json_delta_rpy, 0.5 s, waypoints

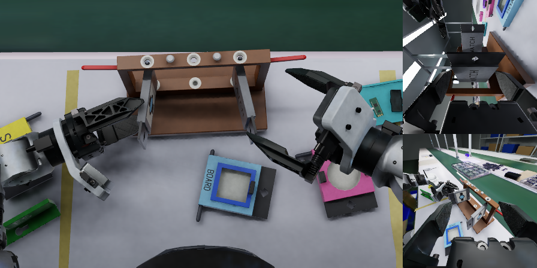R 266 -72 192, 51 82 -26, 85 -53 0, 82. L 286 93 77, 39 -92 1, 1 0 -100, 82. Camera 87 5 847, 22 1 -98, 0 -100 -1

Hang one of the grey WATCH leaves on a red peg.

{"left": {"position": {"x": 1.1, "y": 0.3, "z": 2.0}, "rotation": {"roll": -0.2, "pitch": -0.4, "yaw": 0.2}, "grip": 0.93}}
